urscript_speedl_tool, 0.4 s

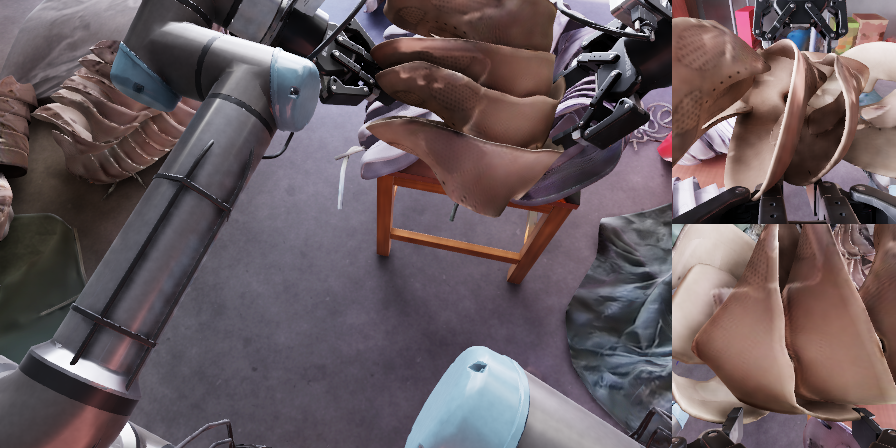R 239 508 408, -50 86 10, 20 1 98, 88. L 33 515 468, 79 59 -15, -19 0 -98, 23. Camera 1206, -6 88 46, 100 7 0

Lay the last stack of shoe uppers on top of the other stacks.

speedl(in_tool([-0.106, 0.237, -0.008, -0.02, -0.04, 0.03]), a=5) # right
rq_move(1) # right
speedl(in_tool([0.010, -0.244, 0.113, -0.03, 0.06, 0.01]), a=5) # left
rq_move(192) # left
